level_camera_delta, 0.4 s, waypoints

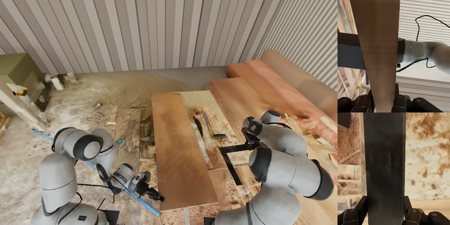R 622 936 526, -2 100 -6, -16 5 98, 52. L -20 1002 187, 90 0 -44, 5 -99 10, 25. Camera 1112, 2 74 68, 100 -2 0

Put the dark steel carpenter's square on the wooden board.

R500500500500500500460 L512489495498501482475
